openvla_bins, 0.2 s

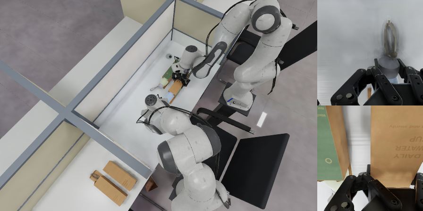R 155 -160 1261, -13 53 84, 82 53 -21, 67. L 1 39 1208, 12 20 97, -82 -53 21, 40. Camera 1166, 0 -36 -93

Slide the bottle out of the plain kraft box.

128 128 128 128 128 128 196 116 144 120 128 128 128 0
